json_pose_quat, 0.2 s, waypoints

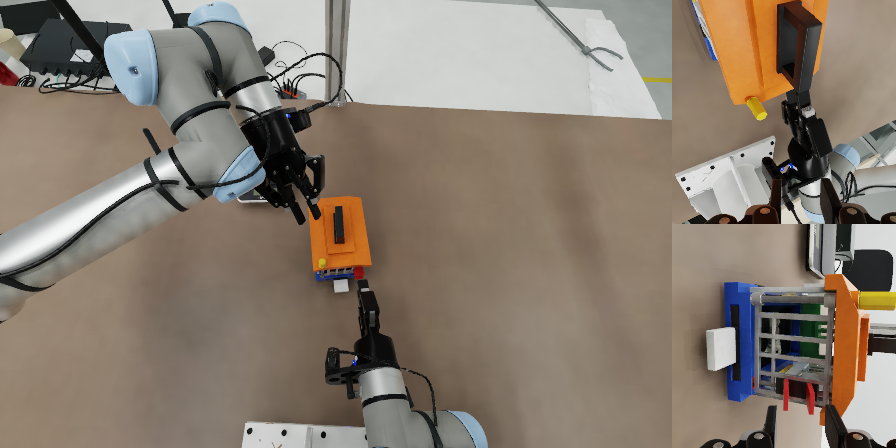R 376 -101 97, 92 12 -37, 37 6 93, 36. L 472 15 262, -65 -43 -63, 10 -87 49, 30. Camera 255 -28 725, 40 -1 -92, 4 -100 3
{"right": {"position": [0.376, -0.101, 0.097], "rotation": [0.373, 0.542, 0.626, 0.419], "gripper": 0.036}, "left": {"position": [0.472, 0.015, 0.262], "rotation": [0.255, 0.901, -0.041, -0.348], "gripper": 0.030}}

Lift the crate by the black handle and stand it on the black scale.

{"left": {"position": [0.467, 0.015, 0.256], "rotation": [0.234, 0.909, -0.039, -0.344]}}
